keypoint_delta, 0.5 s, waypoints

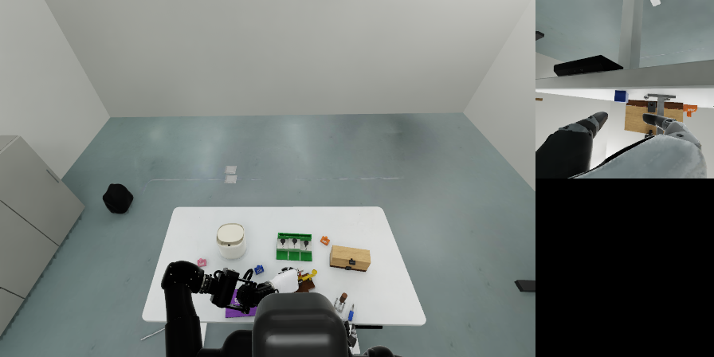R 281 1132 275, 51 48 71, -83 8 55, 38, tips -25 130 203, -32 183 214, -39 127 163, -60 130 156, -81 134 150. L 37 1055 400, -10 95 31, 99 6 15, 32, tips 28 113 189, 30 180 200, 37 127 148, 58 132 141, 79 136 135. Camera 1126, -2 73 68, 100 3 0

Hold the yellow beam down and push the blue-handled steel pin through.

R501506499498505499506504495t500501500i500500500 L500500500505500500495500499t500501500i500499500
